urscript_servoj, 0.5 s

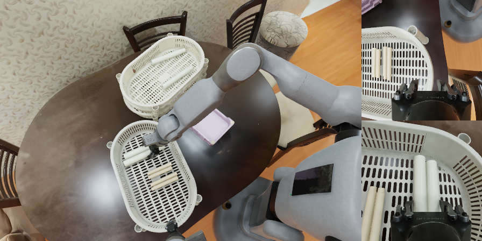R joints 31 83 -111 71 116 -24 9, 641 -19 88, 42 18 -89, 70 -69 19, 56. L joints -60 -22 116 -119 -6 1 52, 383 233 196, 13 -24 -96, -70 67 -26, 43. Camera 368 218 1107, 15 -40 -90, -93 -36 0
servoj([0.5349, 1.4573, -1.9364, 1.2320, 2.0213, -0.4143, 0.1566]) # right
rq_move(114) # right
servoj([-1.0395, -0.3829, 2.0253, -2.0815, -0.1085, 0.0158, 0.9055]) # left
rq_move(148) # left

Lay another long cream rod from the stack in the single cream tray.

servoj([0.5066, 1.4320, -1.8974, 1.2268, 1.9785, -0.4315, 0.1660]) # right
rq_move(83) # right
